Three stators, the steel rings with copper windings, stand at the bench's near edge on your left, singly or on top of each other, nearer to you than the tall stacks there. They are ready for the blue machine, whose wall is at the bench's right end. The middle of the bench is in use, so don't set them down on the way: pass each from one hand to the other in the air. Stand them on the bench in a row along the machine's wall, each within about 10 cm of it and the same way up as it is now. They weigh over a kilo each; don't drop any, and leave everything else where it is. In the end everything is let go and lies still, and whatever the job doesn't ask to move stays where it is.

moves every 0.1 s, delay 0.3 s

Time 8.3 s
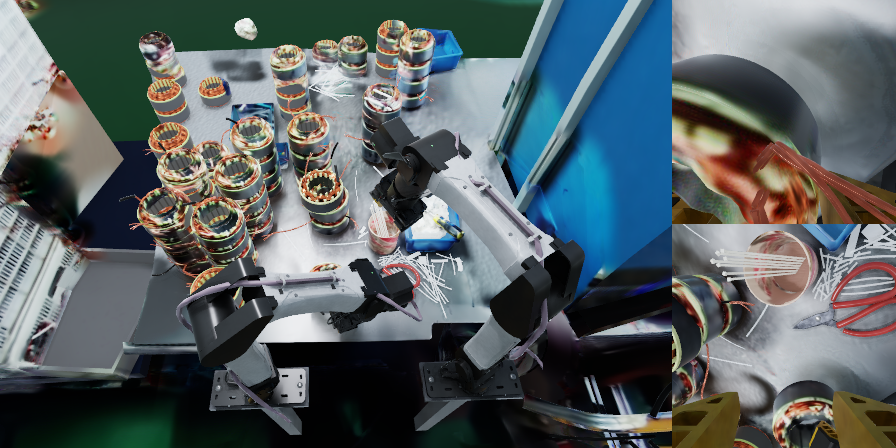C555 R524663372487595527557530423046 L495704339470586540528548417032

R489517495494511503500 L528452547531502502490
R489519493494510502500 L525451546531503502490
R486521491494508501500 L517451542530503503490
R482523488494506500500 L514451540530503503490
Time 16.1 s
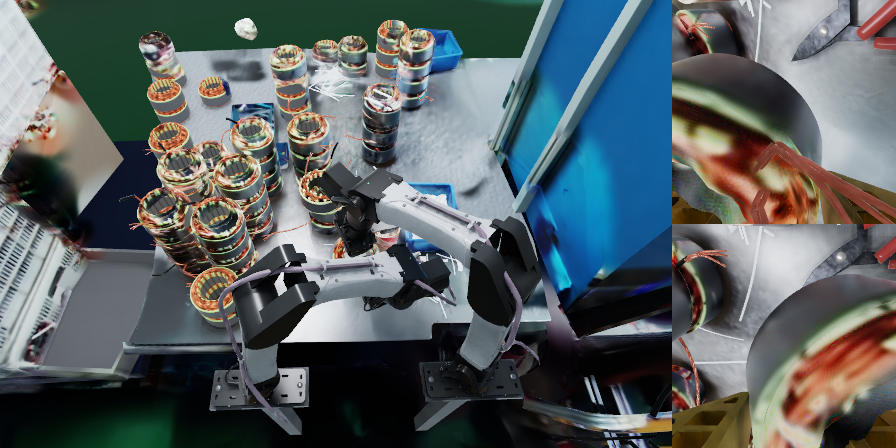C555 R504686369487597522538526411031 L510694353468571563525571434043

R491465504509499509470 L501514475486497500500
R499467504509498508490 L502505466486497500515
R509469506510497506490 L504498461487497498515
R522471507510495505490 L493500461488497496507
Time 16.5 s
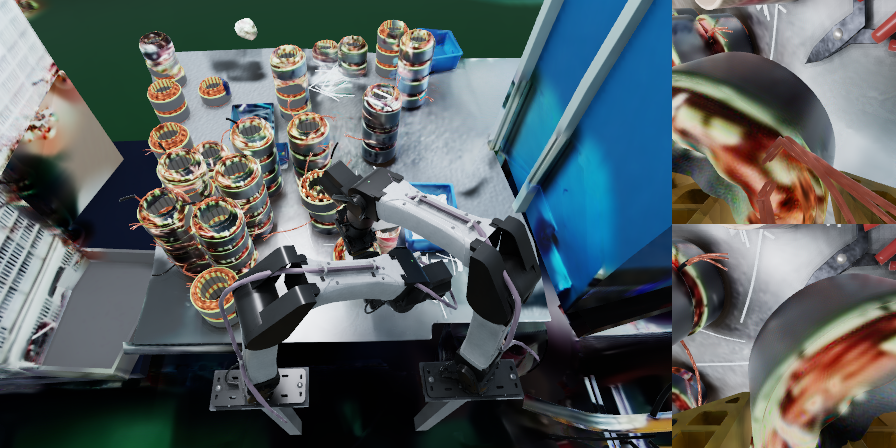C555 R504685369485597521538526411030 L509693353466569564523572435044

R531472505510493504490 L481504462487496493500
R536471502511489503490 L468510465483495493500
R537470499511485502490 L457517469480495496500
R537472498510483501490 L453524472477496498500
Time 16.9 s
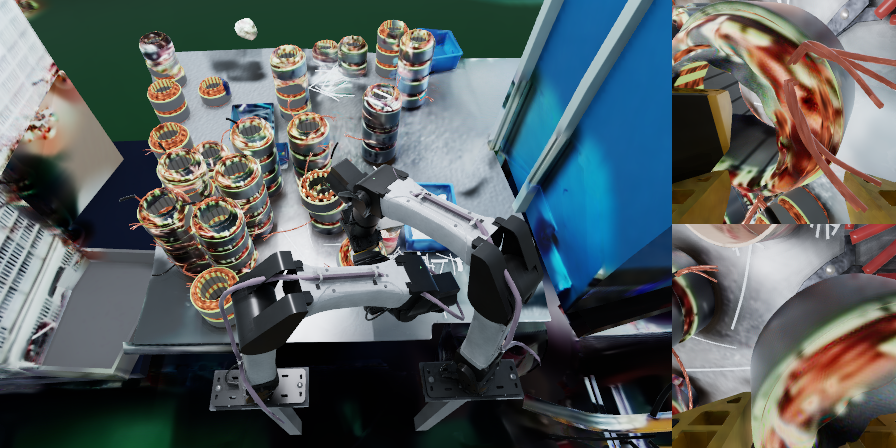C555 R510686370487598518541522411029 L509684347468566568522575437058

R536474498510481501490 L452528473474497499500
R535476499511481501490 L454530472472498499500
R536478498511480500490 L457531471471499498500
R536481498510480499490 L459533470470501498500
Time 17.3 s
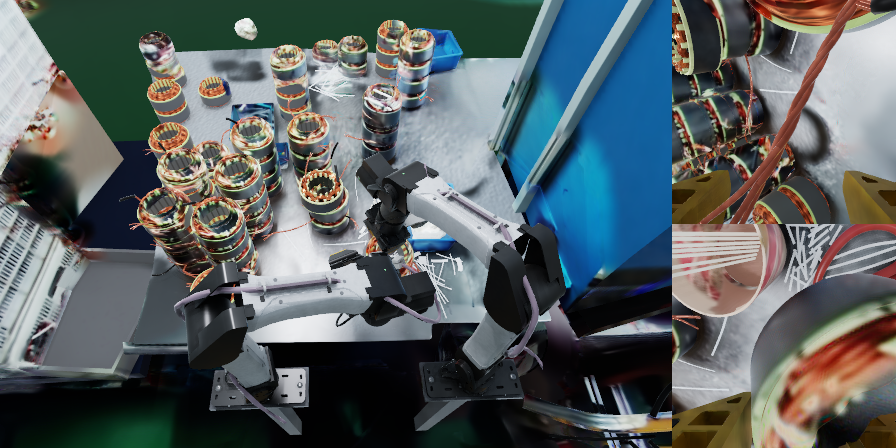C555 R525686369489598515551518416029 L495678345471567568528574439058

R536484498510480498490 L461533469469502497500
R536487499510480497490 L463533469468504497500
R537489498510480497490 L466533469468505496500
R538489498510481496490 L469534469467507495500
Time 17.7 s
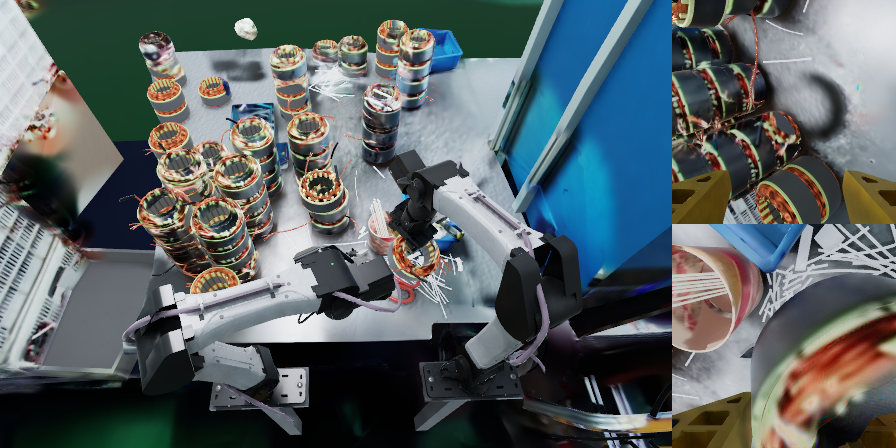C555 R538686369490599512564516425029 L479676345471571565533571437058

R539490498510481495490 L472534469467508494500
R539490499509481494490 L477534470467510493500
R539491499509480493490 L481533471468513491500
R540492500509480492490 L486533473469515488500
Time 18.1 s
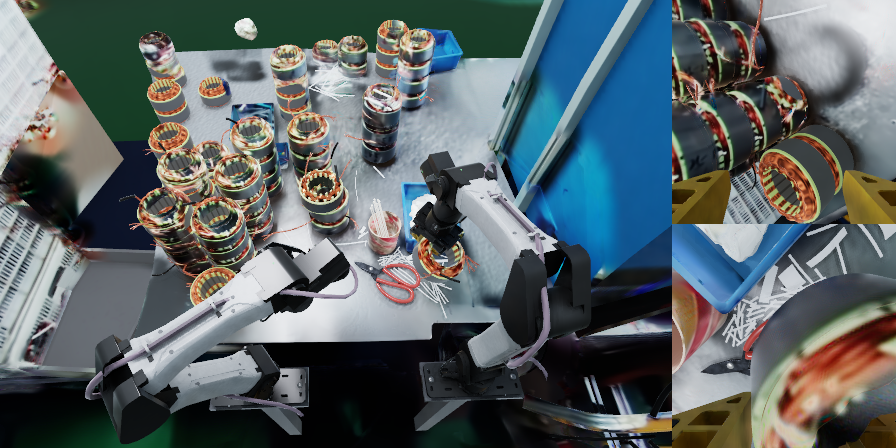C555 R552689367491599509574513434029 L461674343469575558538566435058

R541492501509480492490 L491532477470518485500
R542492505509480491490 L496530482472520482500
R543492509508480490490 L501527489476522478500
R542494515506480489490 L505521498482524475500
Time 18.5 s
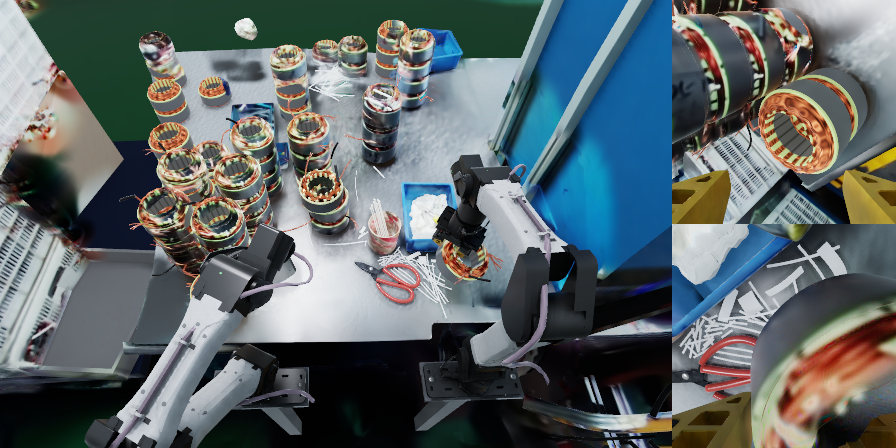C555 R565691366493600506584509446029 L442673337461581545542559431058

R542496521505480488490 L506515507487525473500
R541494531506480487490 L510517516493525473500
R542487541509480485490 L513520522498524473500
R538482551511480484490 L522522525503521475500
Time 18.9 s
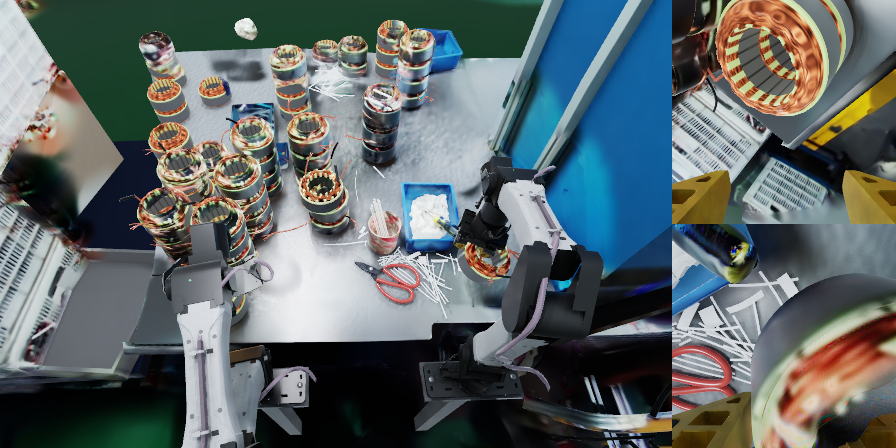C555 R576695365494600502591507459029 L428675328461589523546540421058

R536482555511481484490 L527522527506518476500
R530482555510482484490 L531520526507515476500
R527482555509483484490 L533521522506512476500
R525480556509483483490 L533520520506511476500
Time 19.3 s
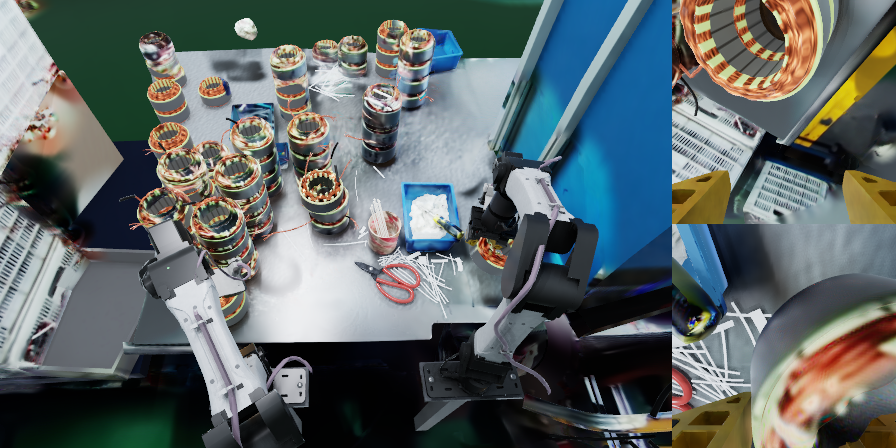C555 R584698375497600499597503477029 L423677329467592519540532414058

R524478557509483483490 L533520519506510476500
R524475557510483483490 L533520519506509476500
R521474556509483483490 L533520519506509476500
R520472556510486484490 L532517518507508478500
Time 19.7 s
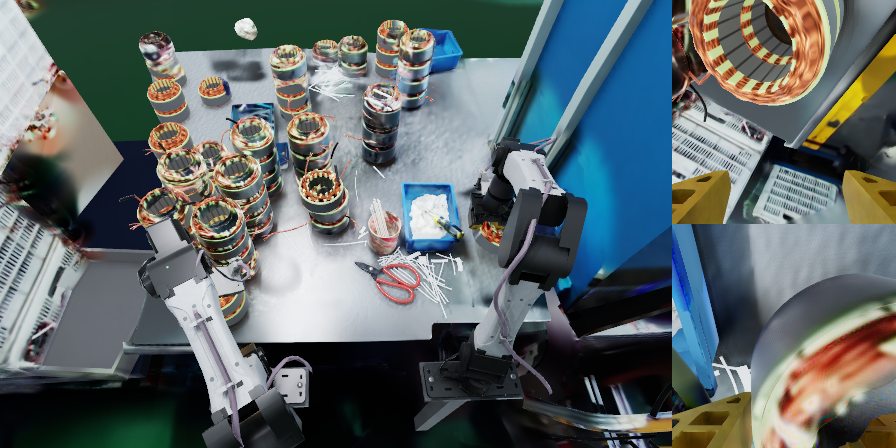C555 R590701389501600499600499492029 L423677330467592520537532413058

R519471557511489484490 L530511517508507480500
R519471556512493485490 L527506516509506483500
R519472556512496486490 L524502515509505485500
R516481544513498487490 L521501514508505487500
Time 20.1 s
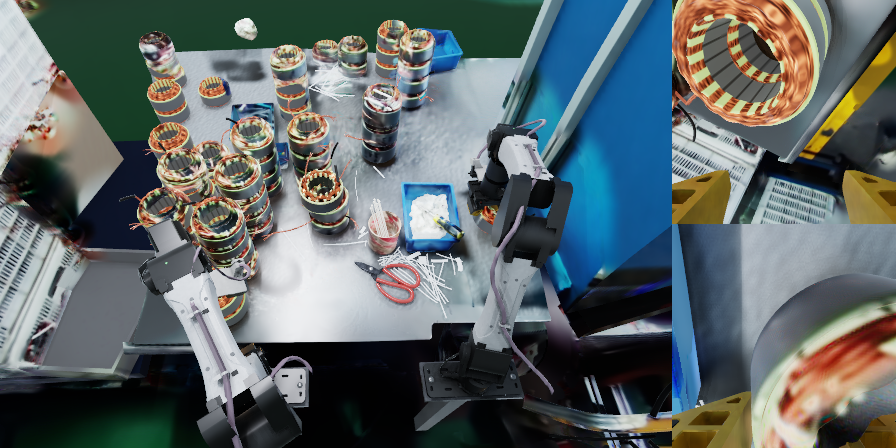C555 R593704403505600498600496506029 L425682331475595517537526411058

R514490533513499487490 L519501512507504488500
R510490520511499488490 L516500510506503490500
R509491514510499488490 L513500508505503492500
R508492510508499488490 L510500506504502494500
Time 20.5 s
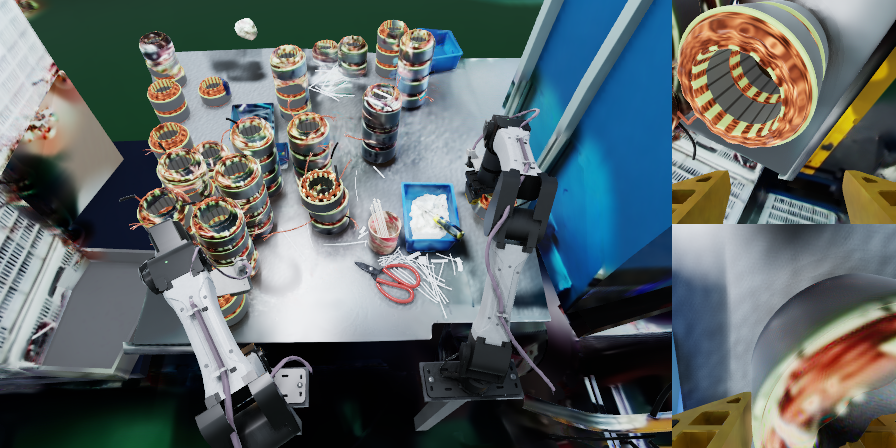C555 R595709414506600500599494509029 L427683332482596521537527411058

R508491509507499489490 L507500504503501495500
R503494506504499492473 L504500503502501497500
R497501502500499497473 L502500501
R496504500499499498474
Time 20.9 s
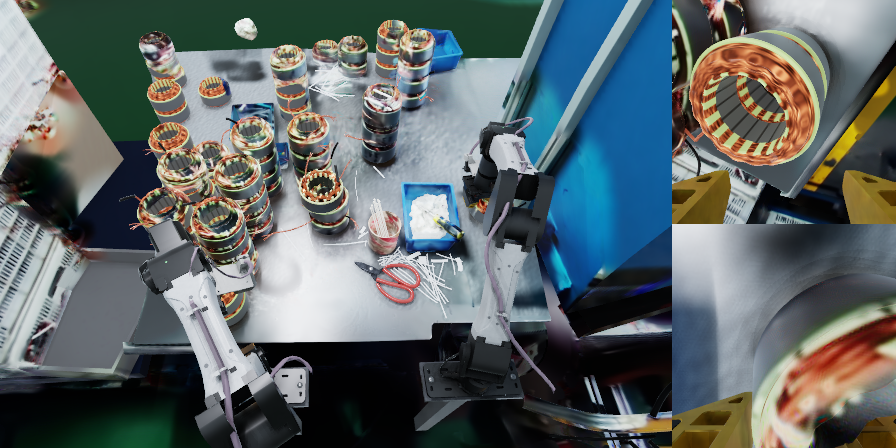C555 R595714415508600501599492509027 L430683334488596525537528411058

R495507500499499499490
R495506502500500499528
R495506502500500499528
R496506502500500499522
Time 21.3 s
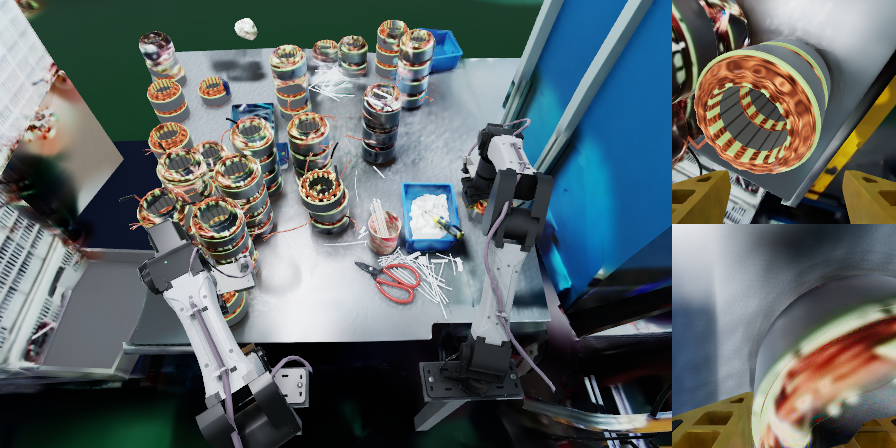C555 R595715414507600501599493510027 L431683335490596526537528411058

R496506503
R496497503
R496490502
R497485503
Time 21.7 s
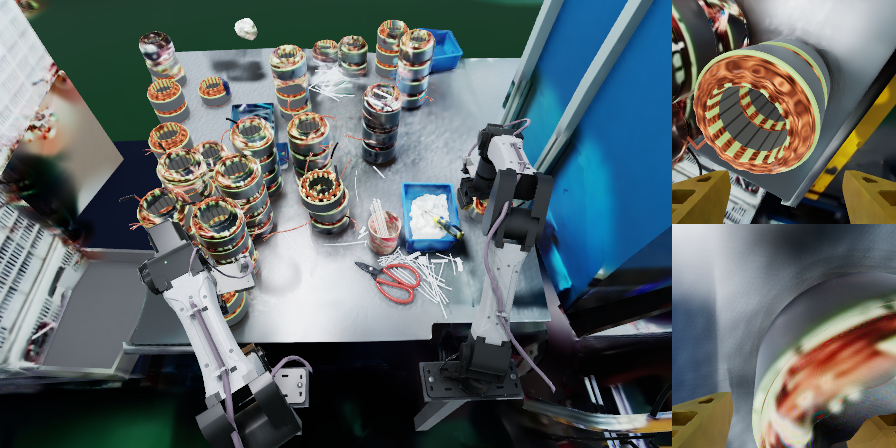C555 R594715414507600500599493511053 L431683335490596526537528411058

R498484505
R498486504
R498488504
R498489504
R498489505
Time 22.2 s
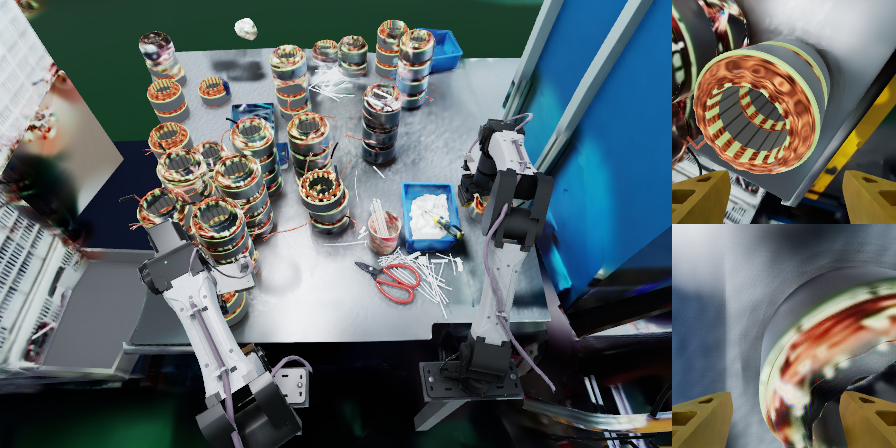C555 R594710414507600499599493511053 L431683335490596526537528411058

R498489504
R498490504
R498494504
R498496504
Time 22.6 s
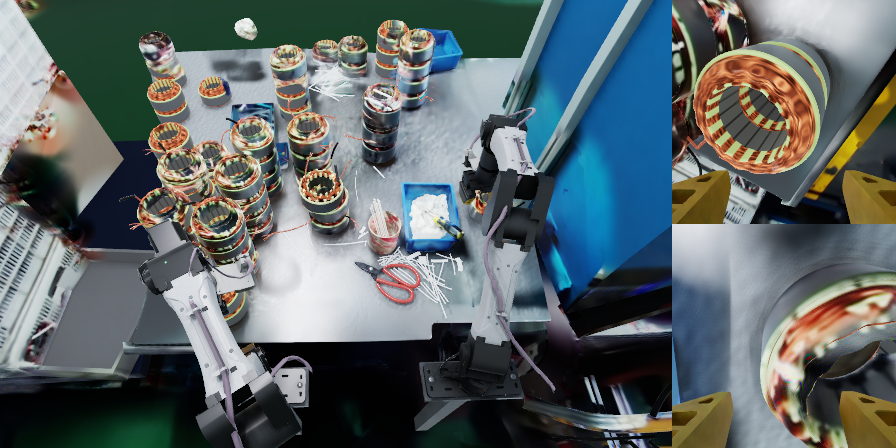C555 R594707414507600499599493511053 L431683335490596526537528411058

R498498504
R498500503
R498500503
R498500503
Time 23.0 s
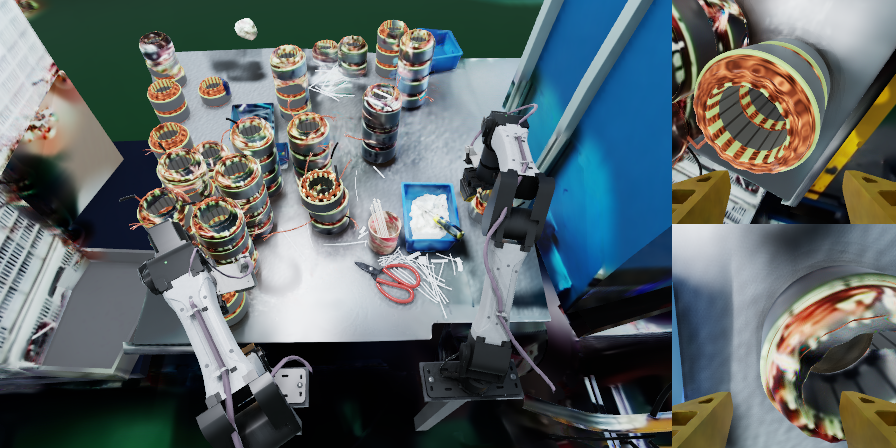C555 R594705414507600500599493511053 L431683335490596526537528411058

R499500502
hold
hold
hold
hold
